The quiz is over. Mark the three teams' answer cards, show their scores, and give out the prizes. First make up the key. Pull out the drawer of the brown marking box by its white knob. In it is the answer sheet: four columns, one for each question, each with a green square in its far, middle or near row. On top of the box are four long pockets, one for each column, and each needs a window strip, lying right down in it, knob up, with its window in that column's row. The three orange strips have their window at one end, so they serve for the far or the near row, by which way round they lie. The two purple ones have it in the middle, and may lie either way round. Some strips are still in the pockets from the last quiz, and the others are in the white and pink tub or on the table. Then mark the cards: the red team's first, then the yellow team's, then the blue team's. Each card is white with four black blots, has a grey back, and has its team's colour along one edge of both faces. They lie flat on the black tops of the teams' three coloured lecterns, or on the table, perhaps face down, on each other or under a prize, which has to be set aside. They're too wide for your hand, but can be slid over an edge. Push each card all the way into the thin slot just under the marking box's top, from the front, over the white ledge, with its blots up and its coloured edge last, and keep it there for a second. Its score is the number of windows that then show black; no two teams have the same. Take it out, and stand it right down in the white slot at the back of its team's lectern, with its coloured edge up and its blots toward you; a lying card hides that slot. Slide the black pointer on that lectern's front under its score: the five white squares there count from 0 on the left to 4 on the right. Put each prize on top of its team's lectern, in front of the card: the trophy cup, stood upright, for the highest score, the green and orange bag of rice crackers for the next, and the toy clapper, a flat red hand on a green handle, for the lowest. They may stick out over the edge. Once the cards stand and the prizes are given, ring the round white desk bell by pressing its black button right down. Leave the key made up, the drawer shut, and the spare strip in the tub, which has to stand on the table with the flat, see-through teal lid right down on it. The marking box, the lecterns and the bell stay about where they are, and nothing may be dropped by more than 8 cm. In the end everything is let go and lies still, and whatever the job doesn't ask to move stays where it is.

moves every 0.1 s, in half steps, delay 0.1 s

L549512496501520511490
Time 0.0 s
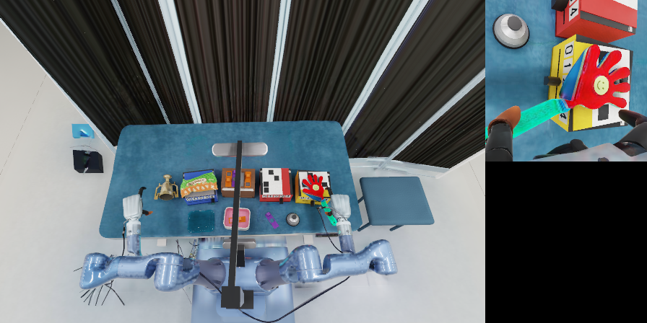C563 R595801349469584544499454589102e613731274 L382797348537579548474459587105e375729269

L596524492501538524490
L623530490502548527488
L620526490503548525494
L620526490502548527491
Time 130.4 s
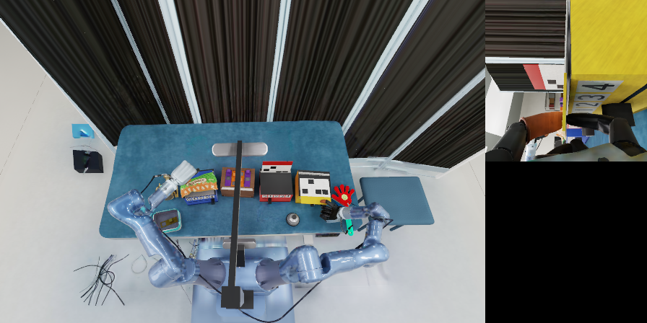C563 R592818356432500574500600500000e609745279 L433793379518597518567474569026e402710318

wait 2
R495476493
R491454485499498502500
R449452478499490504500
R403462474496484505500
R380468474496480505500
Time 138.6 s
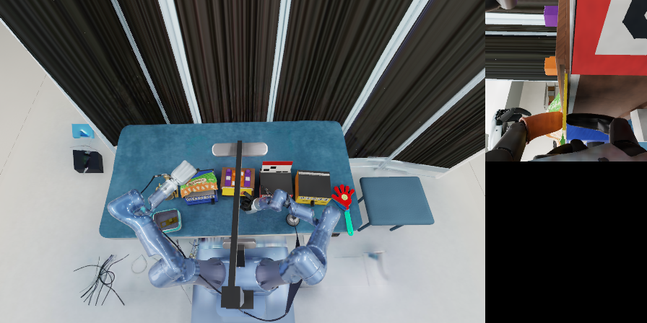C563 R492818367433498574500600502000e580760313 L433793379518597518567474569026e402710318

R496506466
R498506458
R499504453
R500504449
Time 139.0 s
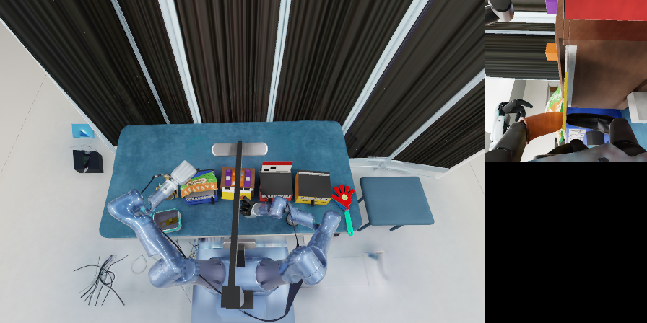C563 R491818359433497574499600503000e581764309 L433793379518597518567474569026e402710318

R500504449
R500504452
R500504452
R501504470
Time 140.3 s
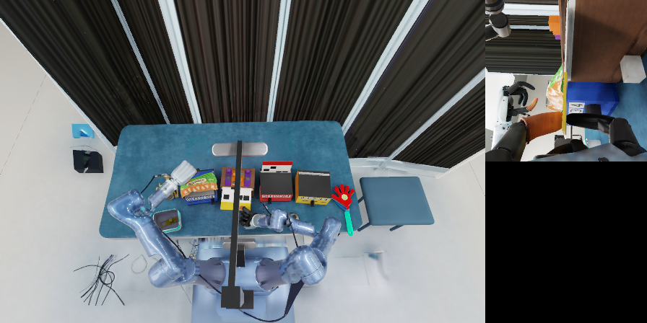C563 R491819344433498574500600503000e583766305 L433793379518597518567474569026e402710318

R516478444497484488500
R535458459499474476500
R558436487501462460500
R568426501501450450500
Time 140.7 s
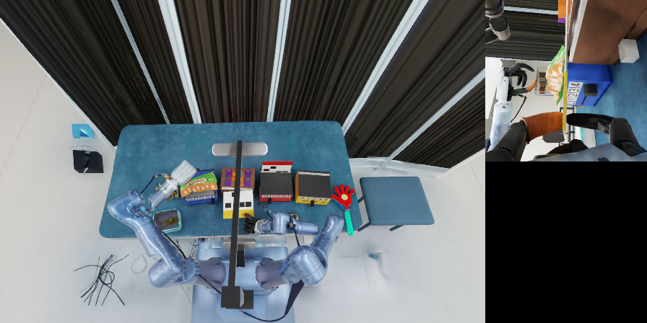C563 R498812337422512561516599502000e584757310 L433793379518597518567474569026e402710318

R575420518502448448500
R574426520501448450500
R573432527502448453500
R575436531502448453500
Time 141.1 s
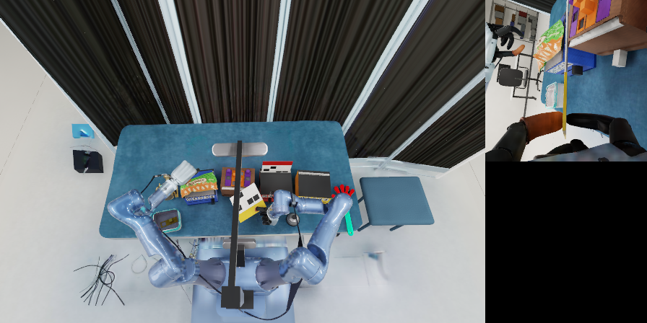C563 R514798341414543527548586516000e583731322 L433793379518597518567474569026e402710318

R576440537504450452500
R573444540504448452500
R575448544504448452500
R575450547506448454500
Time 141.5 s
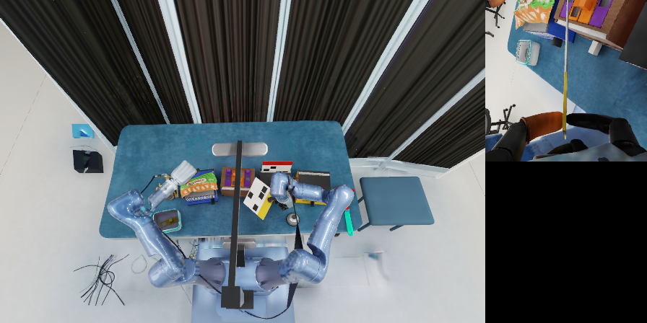C563 R532786349433574492564563544000e578714325 L433793379518597518567474569026e402710318

R576452552507448452500
R576454555507448452500
R577458558507448452500e486452492
R578460559507448452500e493458489
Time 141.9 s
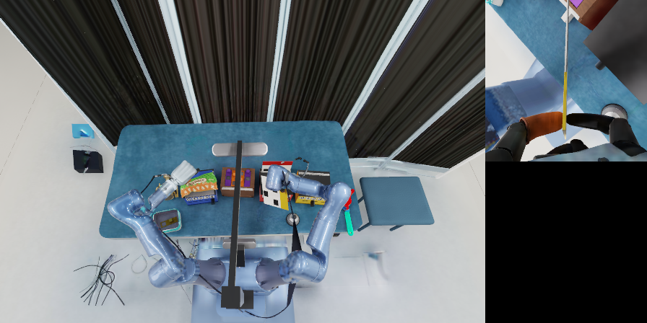C563 R547779358464590476561542567000e575707324 L433793379518597518567474569026e402710318

R576466565507448452500
R576472568506448451500
R578480572507450449500
R580486576507450449500
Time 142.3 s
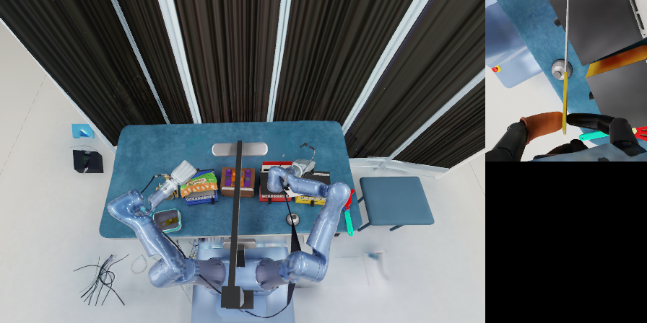C563 R566773372515595474540519590000e576703323 L433793379518597518567474569026e402710318

R582500583507452447500
R582510590508456445500
R575522585505458448500
R572528580504460452500
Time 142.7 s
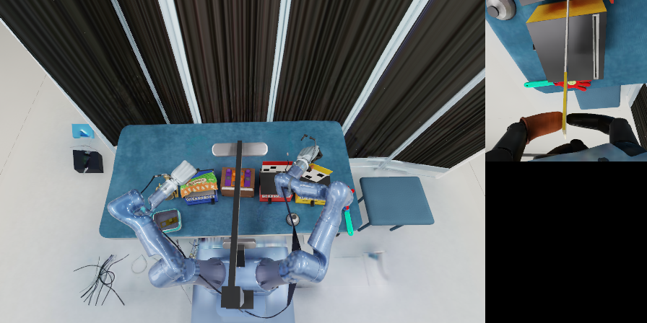C563 R583775390556582489515504599000e579708323 L433793379518597518567474569026e402710318

R541540545504476472500
R509552515502490491500
R495534503
R499510502
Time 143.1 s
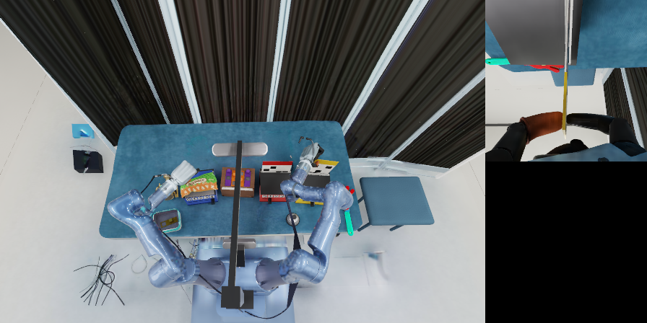C563 R586783393563577494508502600000e580714324 L433793379518597518567474569027e402710318

R498498503
R496498502
R496498502
R496498502
R496498502
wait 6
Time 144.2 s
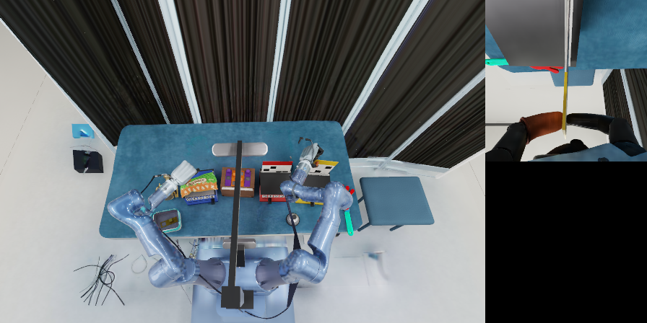C563 R586783394563577494507502600000e580715324 L433793379518597518567474569027e402710318

R500512500497500500500
R501522498496500499500
R502528497
R504526498
R512518497
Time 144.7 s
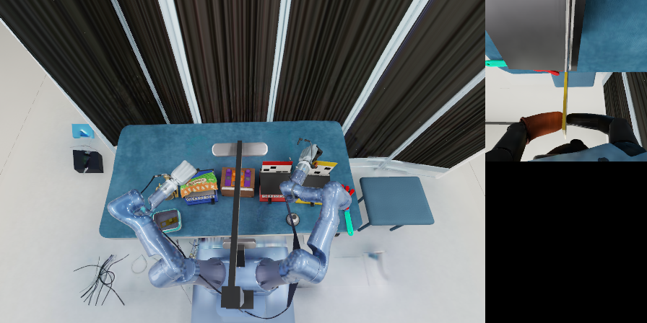C563 R586787394563577493507503600000e580716324 L433793379518597518567474569027e402710318

R521514496498502499500
R512510497499502494500
R501508498499500492500
R493510499497500490500
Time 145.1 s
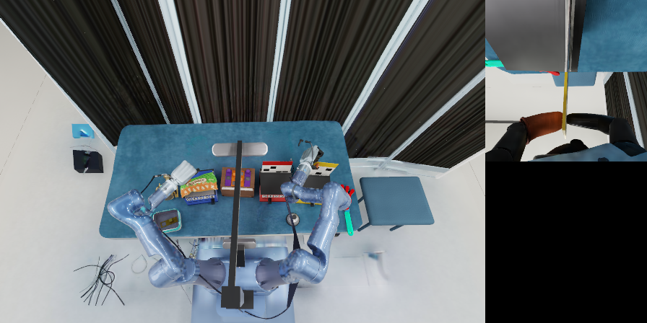C563 R587789394566575492507504600000e578719325 L433793379518597518567474569027e402710318

R493508499499502489500
R494508498500502490500
R494508498499500492500
R494518498
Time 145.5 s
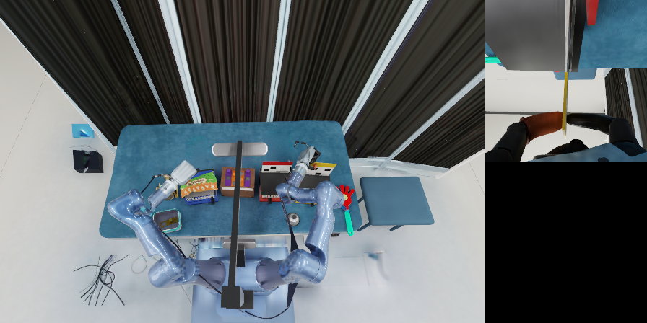C563 R585790394570571492508504600000e575722327 L433793379518597518567474569027e402710318

R494530498
R497522498
R501508498
R504502498
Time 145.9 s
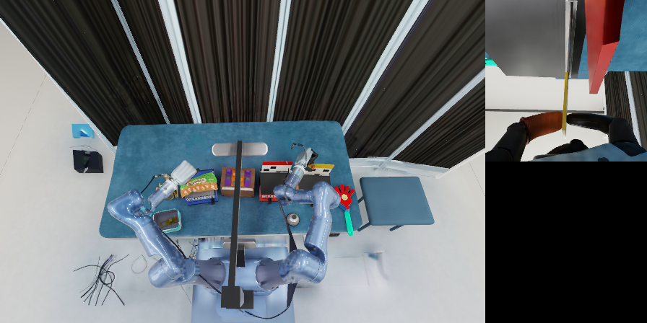C563 R584793394571570492507504600000e574725328 L433793379518597518567474569027e402710318

R504502498
R504504498
R504504498
R502502497
R501502498
hold
R504502498
R501502498
hold
R501502498
R501502498500502500528
R501502498500502500528
R501502498500500500518
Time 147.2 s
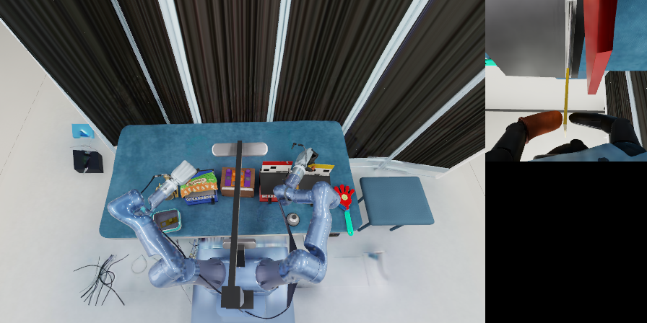C563 R584794394571570492508504600020e573725328 L433793379518597518567474569027e402710318

R501502498500500500505
hold
hold
hold
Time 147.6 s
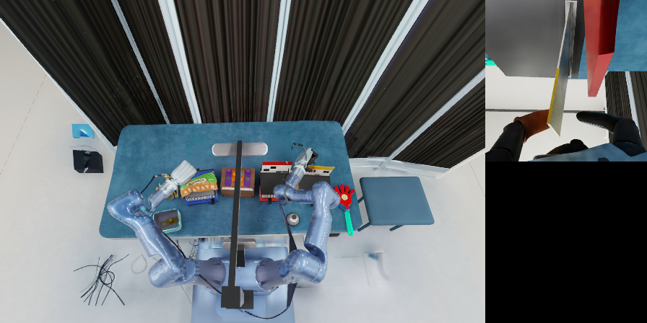C563 R584794394571570492508504600021e574724328 L433793379518597518567474569027e402710318

R505470497
R507440495502504501500
R537436476514524524506
R562458450522540546506
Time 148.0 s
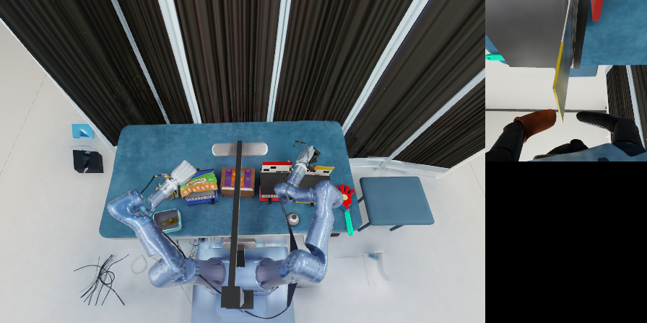C563 R586785392564576491513501599022e577719326 L433793379518597518567474569027e402710318

R568486434524552547507
R544506435526554548506
R507532437524554547507
R491544437524556544506
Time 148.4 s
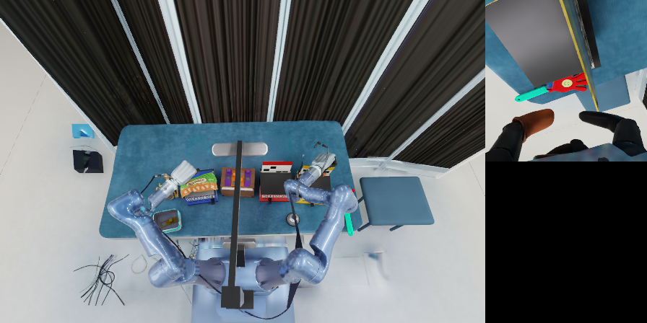C563 R595786379529595490551493586027e585717321 L433793379518597518567474569027e402710318

R478548421521558542506
R488536406516564538505
R489544410516568528506
R489558420519570520505
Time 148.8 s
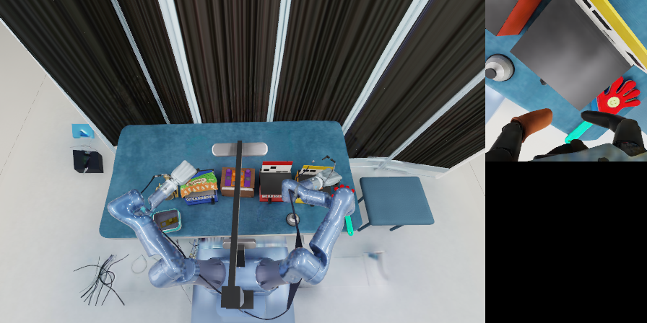C563 R592794363499600501585500553031e585727321 L433793379518597518567474569027e402710318

R482590442526566513505
R481612462531566506505e442590515
R477624477530558504505e429584513
R474620487529552502500
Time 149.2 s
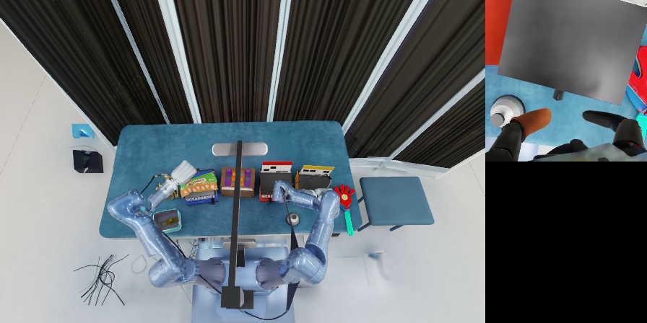C563 R589815355499596526600499507033e576744323 L433793379518597518567474569027e402710318

R482598501517532501500
R490574513507510501500
R488546519503502500496
R479536514
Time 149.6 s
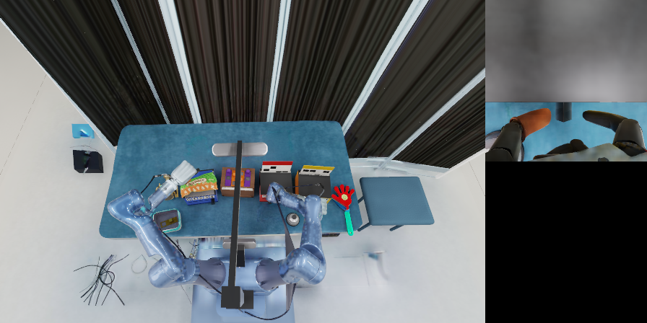C563 R586831356503594534600499492033e564755323 L433793379518597518567474569027e402710318

R466518511502498501486
R457506507502498501487
R455500505500498500495e457494509
R453500504e454492510
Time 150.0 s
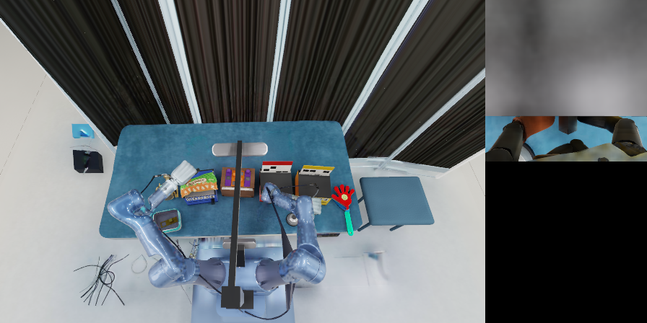C563 R579834358503594534600499492021e557757324 L433793379518597518567474569027e402710318

R453500504
R453500504
R470502502
R486502502
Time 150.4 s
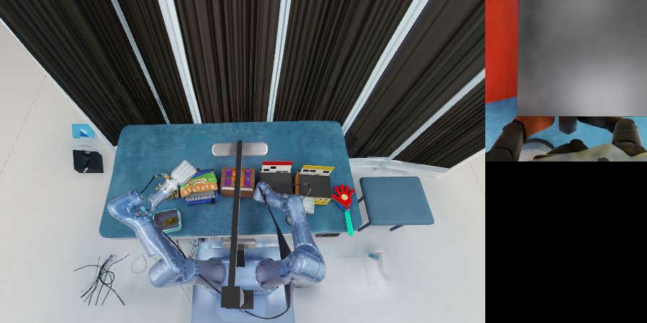C563 R572834358503594534600499493021e550756325 L433793379518597518567474569027e402710318

hold
hold
hold
hold
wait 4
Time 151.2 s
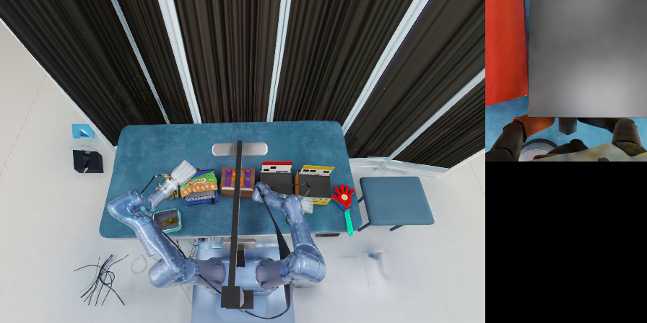C563 R571834358503594534600500493021e549756325 L433793379518597518567474569027e402710318

R502486494500500500510
R503474490500500500510
R521468476493502505512
R539468464488502509510
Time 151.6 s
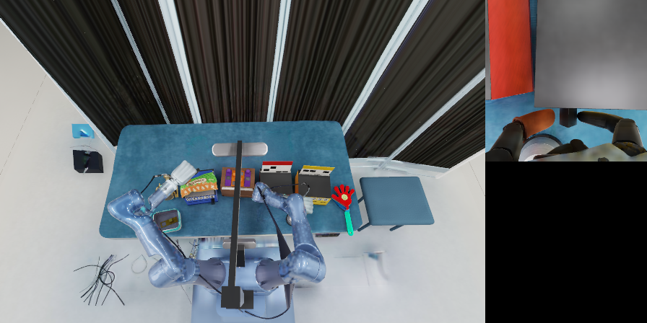C563 R571830356500595532600502494026e555754325 L433793379518597518567474569027e402710318

R579484458482504506513
R606502456478504505510e587468493
R621506460479506501510e580468486
R618502463481506498507
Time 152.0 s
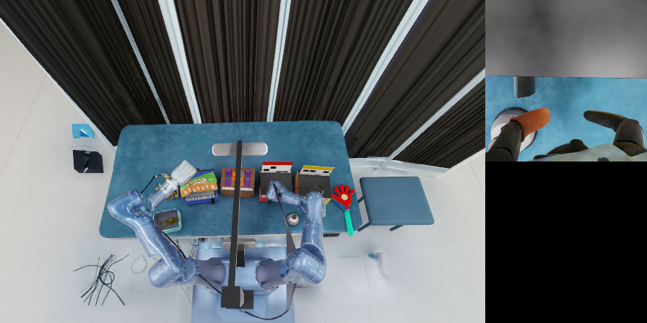C563 R592829347496599516600505492037e572748323 L433793379518597518567474569027e402710318

R620500470485502496508
R624500473487498494507
R625500481487492494507
R625502487489486494506
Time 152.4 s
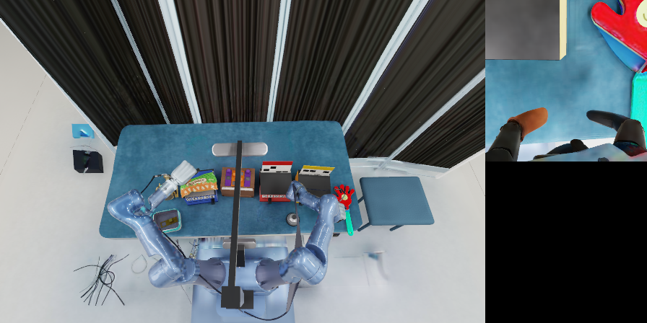C563 R612830343497600506600503494042e583745319 L433793379518597518567474569027e402710318

R626502492492482494506
R624502491489480494505
R575500495495488496505
R528496497
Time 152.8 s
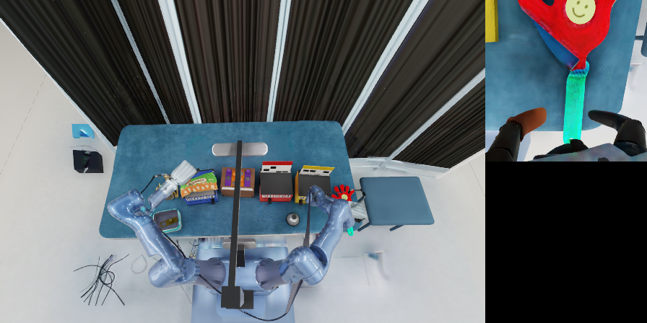C563 R633831342500600500600500506045e591742314 L433793379518597518567474569027e402710318

hold
R507496498
R507498498
R507498498
R504498498
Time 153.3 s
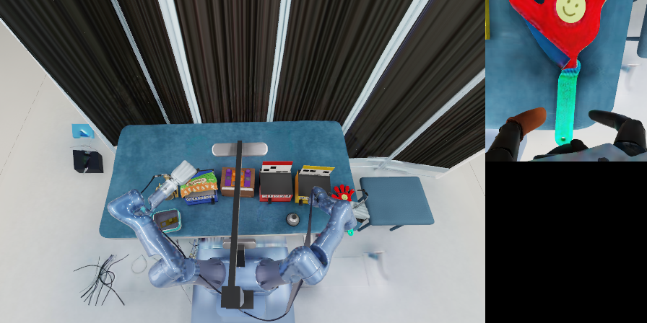C563 R634831342499600500600501506045e592742313 L433793379518597518567474569027e402710318

R504498498
R504498498
R504498498
R504498498
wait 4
R500518500
R500536500
R494550501
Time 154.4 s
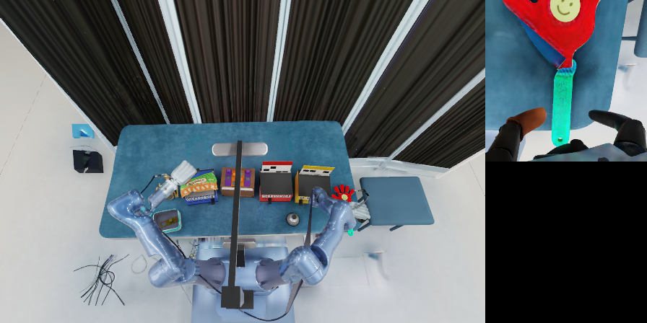C563 R635833341500600501600499506045e591745313 L433793379518597518567474569027e402710318

R497548500
R497548500
R496548502
R494530501499498502460
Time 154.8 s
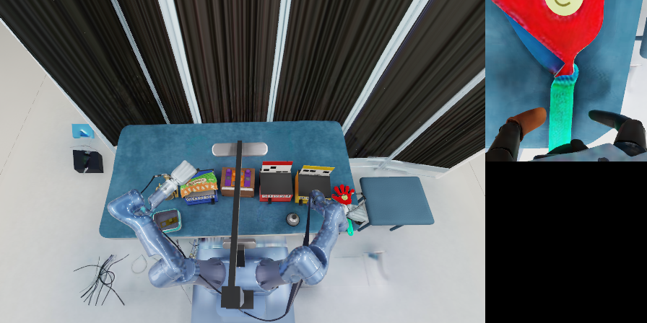C563 R635843341501600500600499505045e587751313 L433793379518597518567474569027e402710318

R493510502499498502460
R498500503500500500475
R498500503500500500480
R496502502500500500480
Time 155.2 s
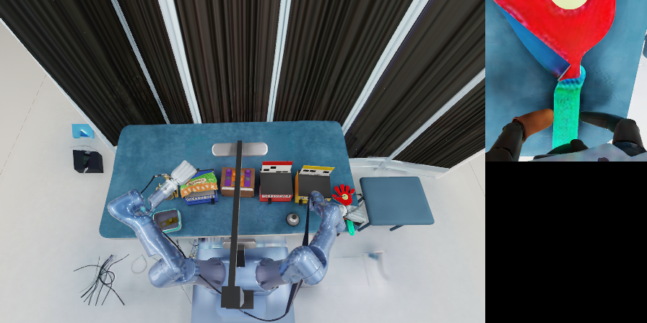C563 R635844341500600500600500506025e585754313 L433793379518597518567474569027e402710318

R496502502500500500480
R496502502
R496500502
R496500502
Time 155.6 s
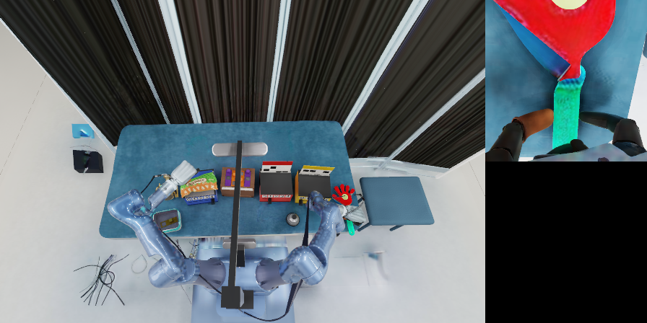C563 R634844341501600500600499506025e586753313 L433793379518597518567474569027e402710318

R498500503
hold
hold
R496502502
R496502502
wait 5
R499482502
R499464502
R506452499
R506454499
R505474497
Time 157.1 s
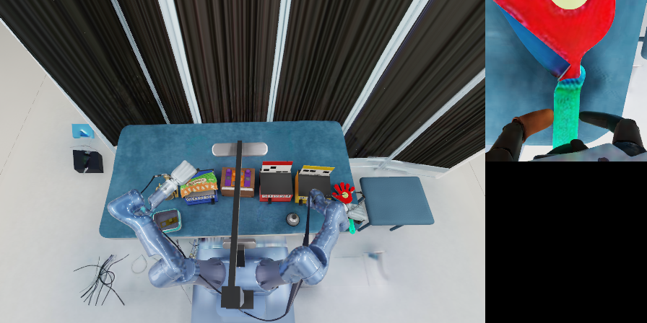C563 R633837342500600500600500507025e588748314 L433793379518597518567474569027e402710318

R505490497
hold
R502498497
hold
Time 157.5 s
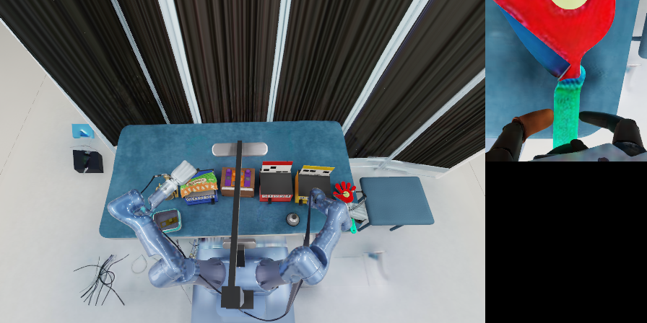C563 R634835342500600500600500506025e592744312 L433793379518597518567474569027e402710318

R502498497
R504498498
R504498498
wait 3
R530468472506494489490
R557436448512488479490
R576410440511480473490
R567404454510474475490
R539396495504464485490
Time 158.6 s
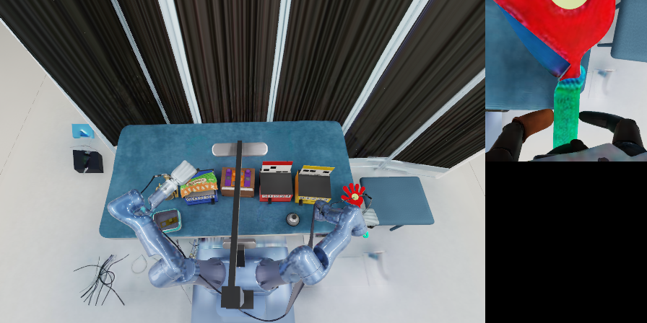C563 R645820332514598511597484518025e600734305 L433793379518597518567474569027e402710318

R514392531498456493490
R488396564497450500490
R473408570492450507490
R459454536498448503490
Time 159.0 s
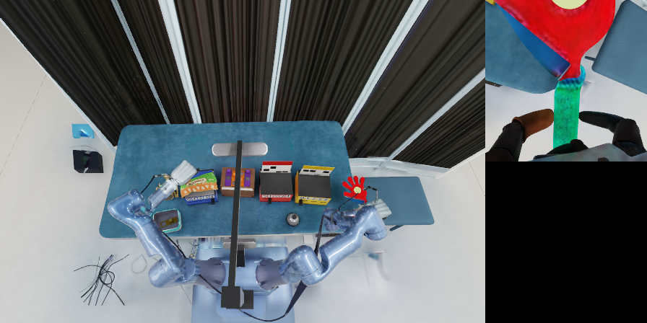C563 R644800341511599511586485549025e606717298 L433793379518597518567474569027e402710318

R452494496504446495490
R434536486495448496490
R417542524492446497490
R409530563486450504490
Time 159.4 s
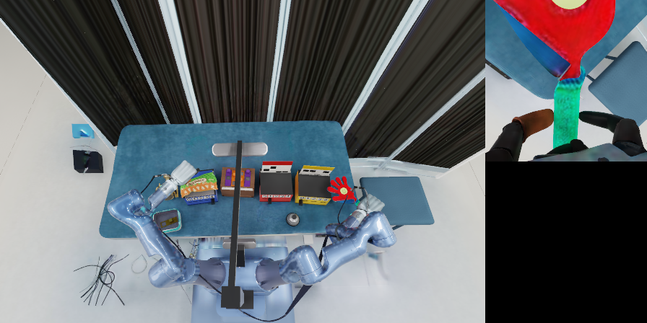C563 R632803344508599514561484578025e607712294 L433793379518597518567474569027e402710318

R416514581481456508490
R423506594484460508490
R427518585484464508490
R453538550489478504490
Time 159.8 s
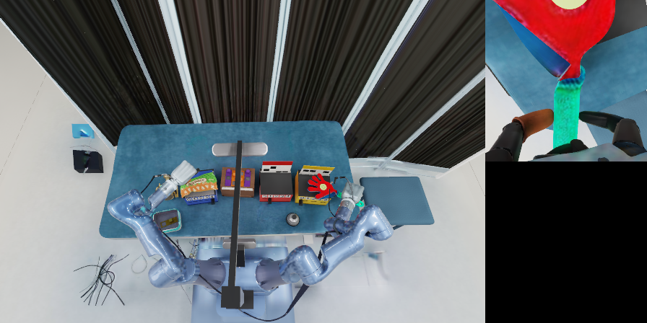C563 R616807361501600502536498593025e604711299 L433793379518597518567474569027e402710318

R478554521496490502490
R492554501
R497538498
R498518499
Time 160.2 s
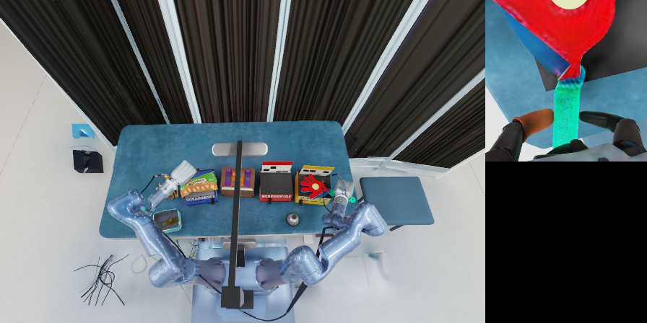C563 R614815363500600500533499594025e603716302 L433793379518597518567474569027e402710318

R498508499
hold
hold
hold
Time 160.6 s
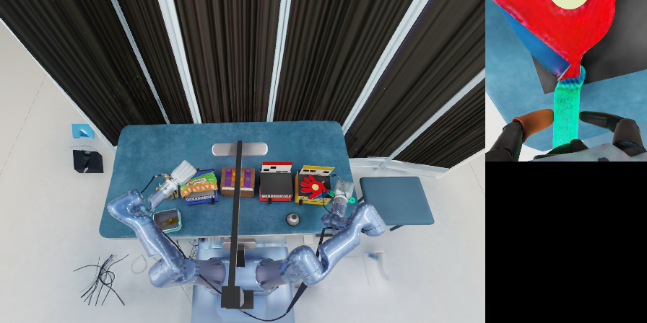C563 R614816363500600501533499594025e603717302 L433793379518597518567474569027e402710318

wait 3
R498500499500500500532 L505490504503472502520
R498500499500500500532 L508478506506446502520
R498502499500500500522 L518474499497436490529
R500502500500500500506 L512476501496434486521
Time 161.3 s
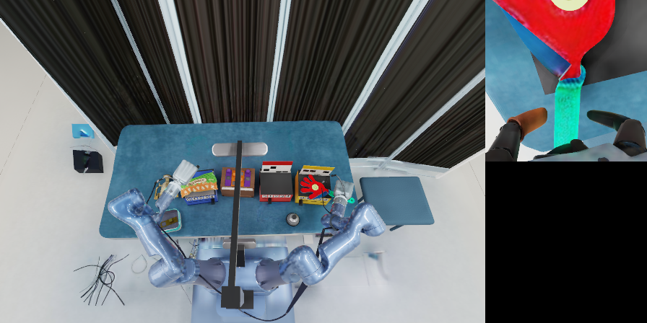C563 R614816363500600501533499594044e603717302 L433790380509596526544473586050e404708319

L505482504492440478528
L499488504488444470521
L497504500482446471524
L505518491477448471517
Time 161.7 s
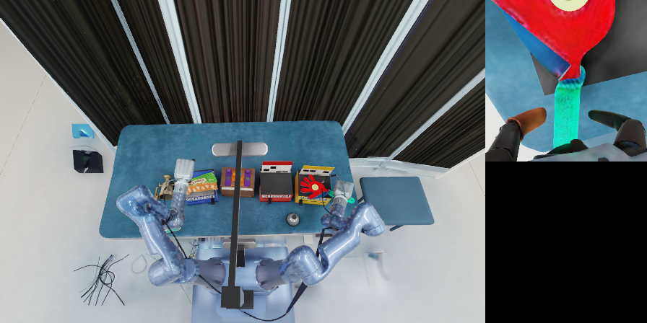C563 R614816363500600501533499594045e603716302 L432787382516596523499477597079e410707322

R500466500 L519544476467450474519
R500432500 L529562467461452479513
R533418506 L525542479476474489508
R563426504 L512514494494494495500
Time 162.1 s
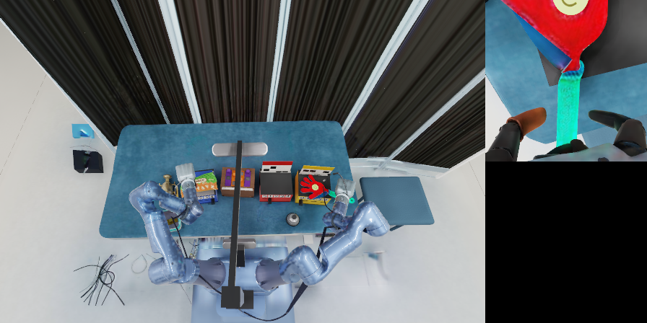C563 R615806363500600501533499595045e603708299 L436796377525597508468500595095e416707325

R597438500 L500500500
R611448501
R571474497
R522494495
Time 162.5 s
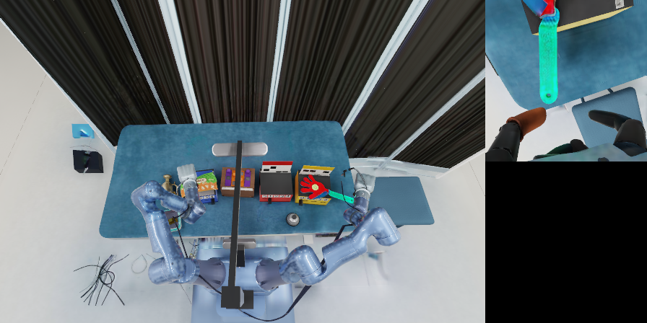C563 R635795363501600501534499594045e603699292 L436796377525597508468500595095e417707325

R493502499
hold
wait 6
L500518500
L500536500
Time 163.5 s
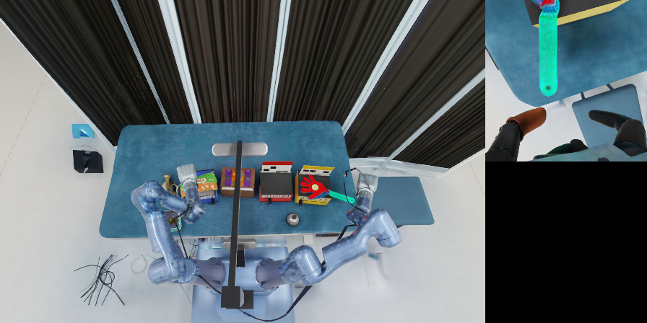C563 R634796363500600501533499594045e603698291 L436797377525596509468500595095e417709325

L500548500
L500548500
L500548500
L501548498
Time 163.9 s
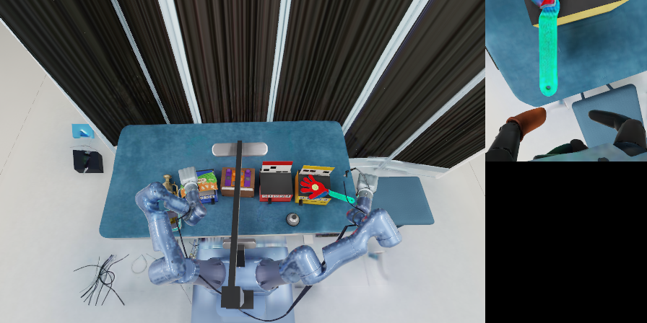C563 R634796363500600501533499594045e603698291 L436807377525596508468500595095e418716327

L501530498499500502460
L500512500499500502460
L499500502500500500460
L500500500500500500460
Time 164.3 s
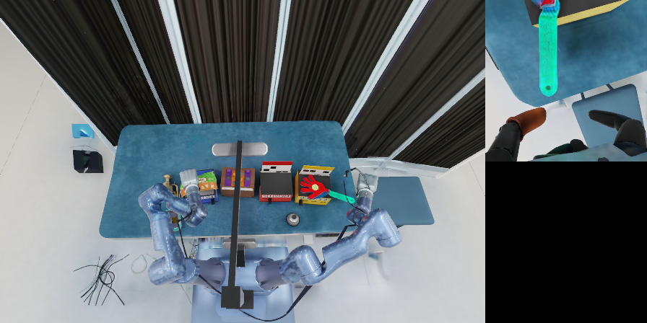C563 R634796363500600501533499594045e603698291 L436810377525597508468500595050e419720327

L500500500500500500460
L500500500500500500460
L500500500500500500460
L500500500500500500460
